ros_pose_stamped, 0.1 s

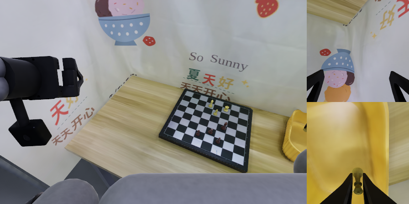R 383 -511 87, 0 1 -100, 75 67 1, 14. L 322 263 343, 78 0 -62, -4 100 -4, 89. Base. Camera 61 60 542, 70 0 -71, 0 -100 0
right_pose: {position: {x: 0.3830, y: -0.5107, z: 0.0867}, orientation: {x: -0.408, y: -0.913, z: -0.005, w: 0.004}}
right_gripper: {position: 0.0140}
left_pose: {position: {x: 0.3224, y: 0.2628, z: 0.3429}, orientation: {x: -0.026, y: 0.900, z: -0.011, w: 0.435}}
left_gripper: {position: 0.0889}
base: {forward: 0.0000, left: 0.0000, turn_left: 0.000}

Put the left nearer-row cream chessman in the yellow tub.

right_pose: {position: {x: 0.3717, y: -0.5226, z: 0.0642}, orientation: {x: -0.418, y: -0.908, z: -0.004, w: 0.011}}
right_gripper: {position: 0.0000}
base: {forward: 0.0000, left: 0.0000, turn_left: -0.001}
